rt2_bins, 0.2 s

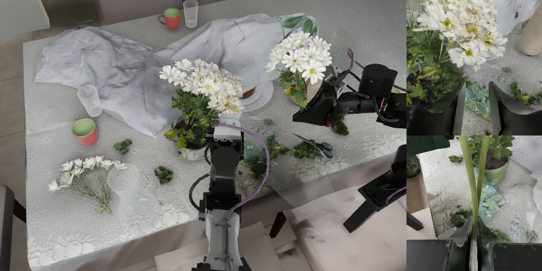R 244 -81 198, 51 85 -15, 85 -52 -10, 3. L 290 110 205, 81 -58 1, -58 -81 9, 30. Camera -120 410 867, 52 -28 -81, -48 -88 0

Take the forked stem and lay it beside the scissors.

0 125 119 120 119 137 117 249 142 141 123 126 135 134 166
